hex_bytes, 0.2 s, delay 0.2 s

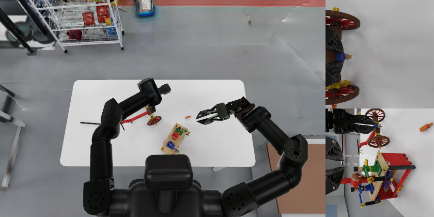R 180 1114 382, -85 50 -15, 17 0 -99, 12. L -84 1270 508, 1 100 2, 47 2 -88, 15. Camera 1346, -1 93 37, 100 1 0

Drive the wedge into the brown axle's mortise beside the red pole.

800800800800800800DF37FC802805800800800B6E
